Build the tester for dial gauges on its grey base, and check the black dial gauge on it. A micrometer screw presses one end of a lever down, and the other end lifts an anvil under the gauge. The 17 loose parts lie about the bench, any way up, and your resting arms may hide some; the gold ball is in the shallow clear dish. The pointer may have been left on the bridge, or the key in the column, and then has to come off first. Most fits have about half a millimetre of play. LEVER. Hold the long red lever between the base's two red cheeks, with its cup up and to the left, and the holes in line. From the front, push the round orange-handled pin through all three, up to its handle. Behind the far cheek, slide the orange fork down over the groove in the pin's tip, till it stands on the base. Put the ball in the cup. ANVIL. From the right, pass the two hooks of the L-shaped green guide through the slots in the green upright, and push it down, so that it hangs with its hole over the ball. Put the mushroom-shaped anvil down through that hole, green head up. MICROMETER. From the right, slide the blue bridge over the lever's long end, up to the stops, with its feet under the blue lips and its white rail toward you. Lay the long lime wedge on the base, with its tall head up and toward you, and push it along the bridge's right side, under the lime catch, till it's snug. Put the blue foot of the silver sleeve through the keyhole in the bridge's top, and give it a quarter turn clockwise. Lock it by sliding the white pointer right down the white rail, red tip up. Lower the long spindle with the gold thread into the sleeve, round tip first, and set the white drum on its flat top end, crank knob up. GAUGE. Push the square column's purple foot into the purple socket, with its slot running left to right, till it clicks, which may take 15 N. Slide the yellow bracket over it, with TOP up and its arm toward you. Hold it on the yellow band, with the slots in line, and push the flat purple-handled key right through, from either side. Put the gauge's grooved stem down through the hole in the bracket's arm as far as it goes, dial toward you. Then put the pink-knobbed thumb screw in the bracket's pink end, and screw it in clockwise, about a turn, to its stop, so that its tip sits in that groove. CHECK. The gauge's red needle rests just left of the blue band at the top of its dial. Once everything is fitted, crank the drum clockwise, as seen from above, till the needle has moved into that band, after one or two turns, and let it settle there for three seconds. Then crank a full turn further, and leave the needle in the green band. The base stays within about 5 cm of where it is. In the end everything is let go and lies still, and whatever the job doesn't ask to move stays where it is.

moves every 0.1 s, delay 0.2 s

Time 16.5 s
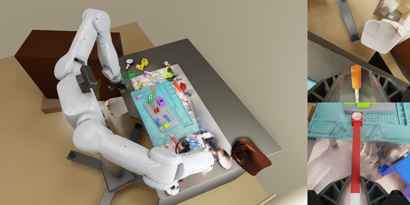C555 R535768347478584549590498543012e501658291 L439777468511598514421500561035e426636467

L501501500500500500479
L500500500500500500489
L500500500500500500489
L500500500500500500489
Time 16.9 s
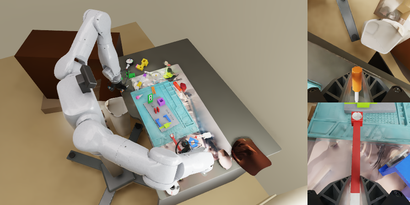C555 R535768347478584549590498543012e501658291 L440778468511598514421500561013e427637468

L500498500
L500496500
L500489501
L501481502
L503478503
L503478502
L503485502
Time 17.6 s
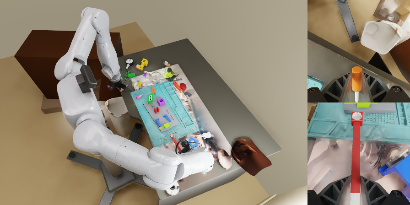C555 R535768347478584549590498543012e501658291 L439774468511599513421501561013e425633467

L503493503
L501497503
L501497502
L501497502
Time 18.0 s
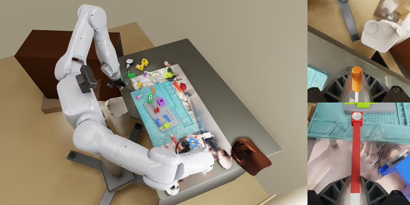C555 R535768347478584549590498543012e501658291 L439770468511598513421501561013e423629464

L502498502
L501499501
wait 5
R496498509 L506495491498501498490
R491497519 L512491483496502496490
R487495529499499500490 L517490476493503493490
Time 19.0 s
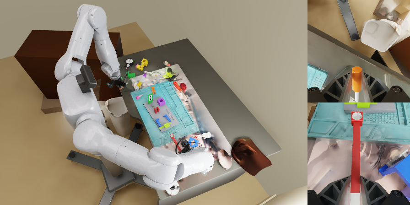C555 R534768347478585549590499543012e501658292 L440769468512598514421501561013e423628464

R486493535 L519492473491504491490
R487493534 L517494475491503491490
R487494533500498500490 L515496477492503492490
R486494534 L515497476491503491490
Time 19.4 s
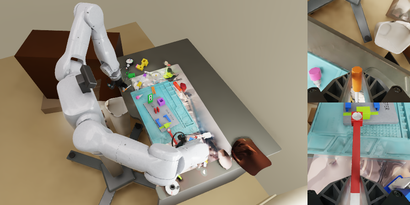C555 R530767357478585547590500543012e502655295 L446766458522598503425514564013e420626464

R484493537500498499490 L516497475491503491490
R489495523 L509498485494502495490
R489495524e503501507 L510499484494503495490
R489495529500499500490e504502511 L514499479492503492490
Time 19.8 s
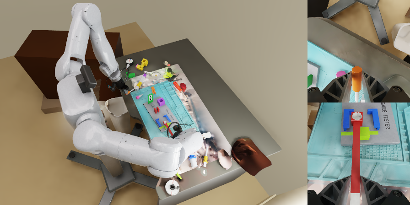C555 R524765370478586547590500544012e504653300 L452764450532594491430530565013e416627466

R483494536 L515500475491503491490
R489497523 L507502484494502495490
R488497523500498500490 L507503484494502495490
R487497529 L512503479492503493490
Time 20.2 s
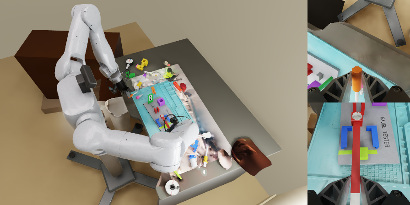C555 R521763380477586546589499545012e505653304 L457763442541589481436543564013e415630469

R483495537499498500490 L514503475490503492490
R488497523 L508503484494502496490
R488497524 L507504484494502496490
R487497529500499500490 L512504478492503493490
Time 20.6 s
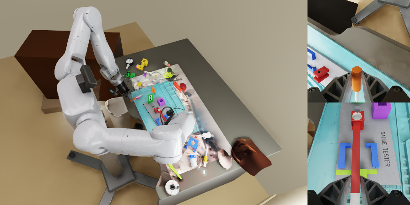C555 R516761391477586545589500546012e506653311 L462763434548583470444555562013e415636472

R483495536 L513505475490503491490
R486501530500498500490 L515506472489504491490
R488507526 L516508469488505490490
R491508518e502511512 L512507476491503493490
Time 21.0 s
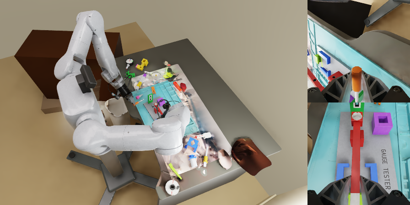C555 R511760402476586545588500547012e507653318 L468764426555573459453567557013e416643475

R494504509e502508504 L509509479492502494490
R499501503 L512508478492503493490
L510510479493503494490
L507508483494503495490
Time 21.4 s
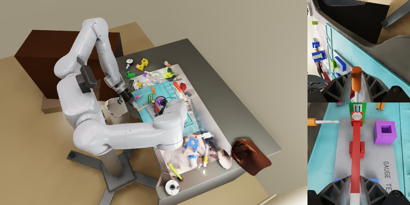C555 R508762408476586544588500548012e508655323 L475765416561560448465579550013e419654478

L506508488495502497490
L506508492497501499490
L506506494
L504505495498501499490
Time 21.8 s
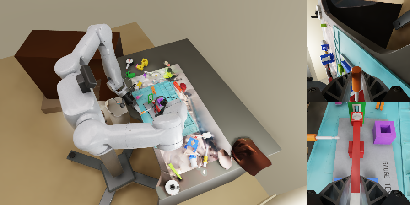C555 R509762408476586544588500548012e508655322 L479767410563552442472585545013e423662478

L503505496
L502505496
L502504495499500500490
L502504496498500500490
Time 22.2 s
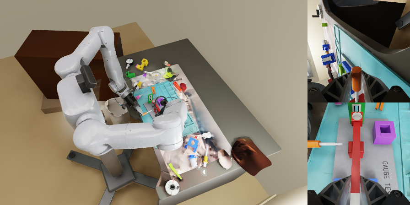C555 R509762408476586544588500548012e508655323 L481768409563550440474586544013e425665477

L501505497
L500504498
L498503498
L498502498
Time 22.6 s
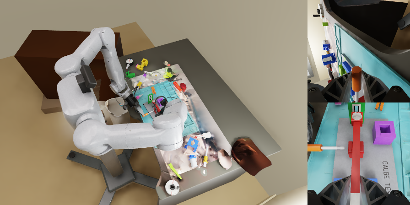C555 R509762408476586544588500548012e508655323 L483769408563549440474587543013e426666476

L498502498
hold
hold
hold
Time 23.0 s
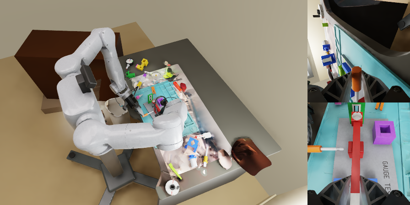C555 R509762408476586544588500548012e508655323 L482770407563549440474587543013e426667476

hold
R499502499499499499490
R499505499
R499505499
R499505499
R499505500
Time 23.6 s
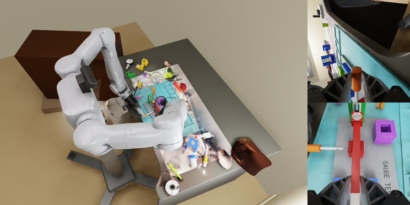C555 R509762408476587544588500548012e508656323 L482770407563549439474587543013e426667476

R499506499
R499507499
R500507499
R500505499
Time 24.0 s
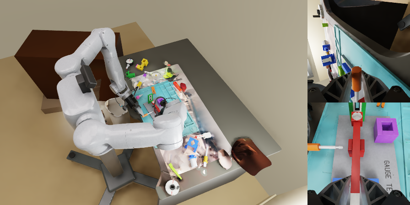C555 R509764408476587544588500548012e508657323 L482770407563549439474587543013e427667476

R500505499
R499506500
R500507500
R500505500
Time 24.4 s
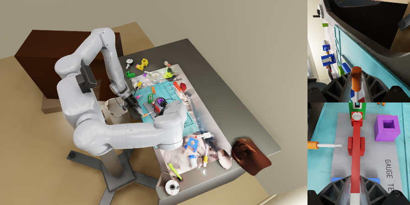C555 R509766408476587544588500548012e509658324 L482770407563549439474587543013e427667476

R500505499
R500506499
R500507499
R500505499
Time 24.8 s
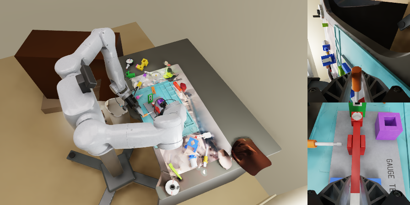C555 R509768408476587544588500548012e509659325 L482770407563549439474587543013e427667476

R500502500
hold
hold
hold
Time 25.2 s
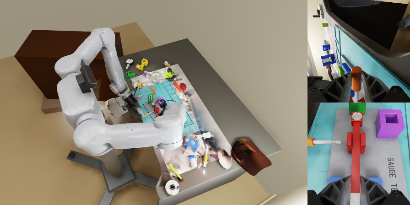C555 R509769408476587544588500548012e509660325 L482770407563549439474587543013e427667476

R500499499
R500498499
R500500500
R500502500
R499502500
hold
hold
hold
R500501499
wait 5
L502500502501501499490
L504500504
L504500504
L504499503
